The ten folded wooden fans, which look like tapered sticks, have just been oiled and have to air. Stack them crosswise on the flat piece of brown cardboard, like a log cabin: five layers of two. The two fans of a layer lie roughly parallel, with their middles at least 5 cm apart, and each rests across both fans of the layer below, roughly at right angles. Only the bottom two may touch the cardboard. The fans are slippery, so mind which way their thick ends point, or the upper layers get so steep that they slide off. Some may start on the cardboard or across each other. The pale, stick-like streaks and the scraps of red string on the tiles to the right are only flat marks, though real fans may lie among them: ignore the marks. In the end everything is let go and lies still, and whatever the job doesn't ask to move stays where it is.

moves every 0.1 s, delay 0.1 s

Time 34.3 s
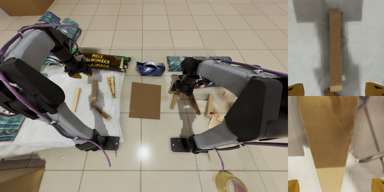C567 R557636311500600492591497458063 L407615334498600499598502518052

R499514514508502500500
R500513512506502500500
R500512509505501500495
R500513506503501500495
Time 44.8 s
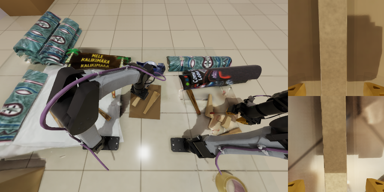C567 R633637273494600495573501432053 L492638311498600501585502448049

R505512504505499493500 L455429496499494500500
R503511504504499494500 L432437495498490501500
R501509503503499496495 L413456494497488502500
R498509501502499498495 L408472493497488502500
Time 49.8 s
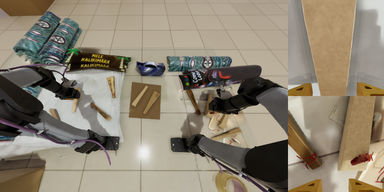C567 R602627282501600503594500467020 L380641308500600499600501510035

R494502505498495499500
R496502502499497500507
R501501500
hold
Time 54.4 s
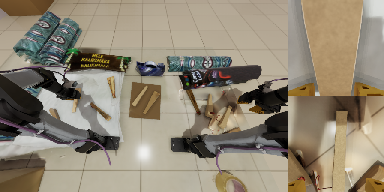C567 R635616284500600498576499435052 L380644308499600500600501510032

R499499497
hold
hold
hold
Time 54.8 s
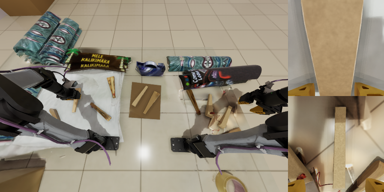C567 R635615283498600497575500433052 L380644308499600500600501510032

hold
hold
R506511503503499496500
R510523505505499493500
R503540495505499493500
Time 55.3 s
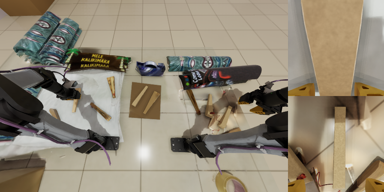C567 R635617283498600497574500433052 L380644308499600500600501510032

R495548485504499494500
R490541479504499494500
R492531481505497492500
R498520491506496491500
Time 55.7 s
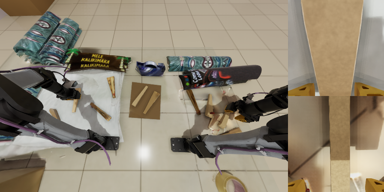C567 R628636274493600494572501431052 L380644308499600500600501510032

R502517497505496492500
R505512503505496493500
R505511503504496494500
R502510501503496496495
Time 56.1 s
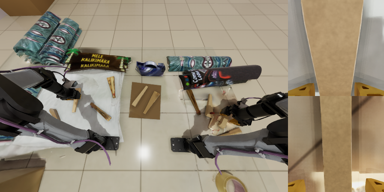C567 R627641273495600496572500431052 L380644308499600500600501510032

R499510500502496497495
R498508500502497498494
R499506500501497498494
R499504500501497498494
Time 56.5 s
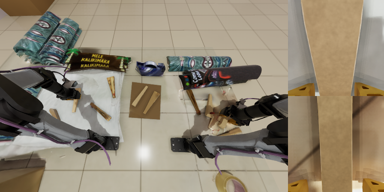C567 R627643272497600497573500431045 L380644308499600500600501510032

R499504500501497498494
R499504500501497498494
R499504500501497498494
R499502500501497499495
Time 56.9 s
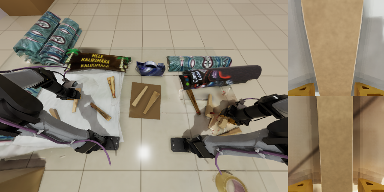C567 R627644272497600497573500432037 L380644308499600500600501510032

R501500501501497498500
R501498502
R501498502
R501498501
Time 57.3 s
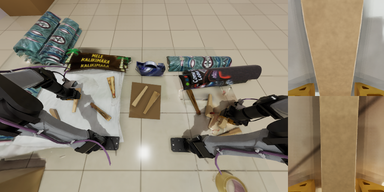C567 R627644272497600497574500433033 L380644308499600500600501510032

R501498501
hold
hold
hold
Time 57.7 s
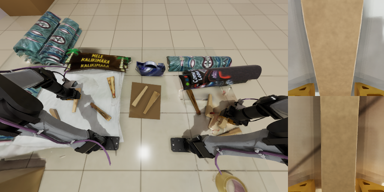C567 R627644272498600497575500434033 L380644308499600500600501510032

hold
hold
hold
R499499500500501501495
R499499500500501501495
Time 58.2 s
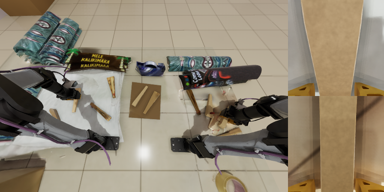C567 R628644272499600498575499434032 L380644308499600500600501510032

R499499500500501501494
R499499500500500501494
R499494500500500501494
R499489500500500501494
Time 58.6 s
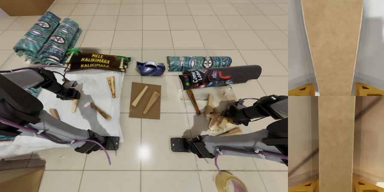C567 R628644272499600498575499434025 L380644308499600500600501510032

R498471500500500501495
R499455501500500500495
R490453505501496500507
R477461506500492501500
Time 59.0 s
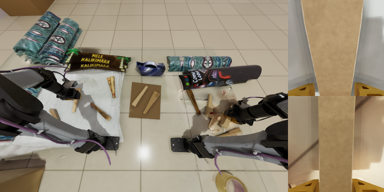C567 R628634273501600499575498434025 L380644308499600500600501510032

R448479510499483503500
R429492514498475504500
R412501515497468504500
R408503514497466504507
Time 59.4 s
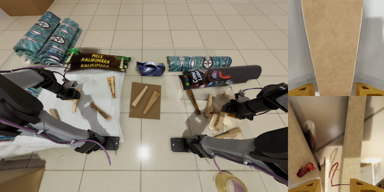C567 R614628279503600500586498449022 L380644308499600500600501510032

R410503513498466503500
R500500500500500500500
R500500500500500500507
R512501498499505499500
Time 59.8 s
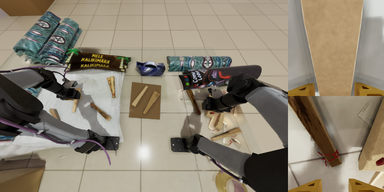C567 R594628283501600501597499475020 L380644308499600500600501510032

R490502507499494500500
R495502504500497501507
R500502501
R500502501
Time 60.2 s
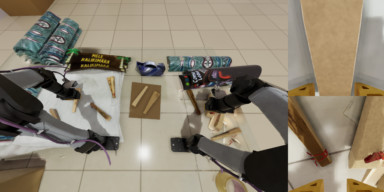C567 R594627284503600501597498476016 L380644308499600500600501510032

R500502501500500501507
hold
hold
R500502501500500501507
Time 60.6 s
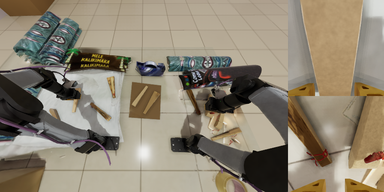C567 R594627284503600501597498476013 L380644308499600500600501510032

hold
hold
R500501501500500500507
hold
